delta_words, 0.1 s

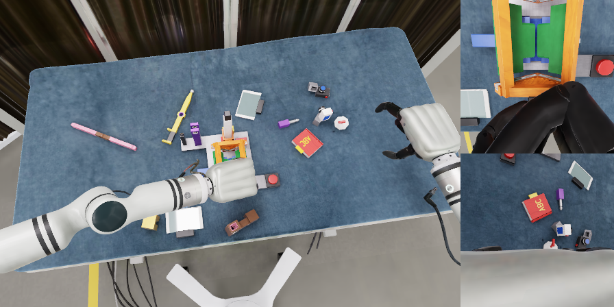R 335 583 273, -51 83 24, -22 -39 89, 85, tips -24 79 127, -34 149 136, -30 86 77, -42 86 60, -61 81 54. L 10 674 176, 0 100 1, 99 0 12, 17, tips 9 95 108, 33 112 139, 31 83 84, 45 84 67, 61 81 58. Camera 760, 0 93 36, 100 0 0

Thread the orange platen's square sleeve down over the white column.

R right 0 tipaway 0 open 6t500501500i500499500r500500500 L open 15t501499502i500504502
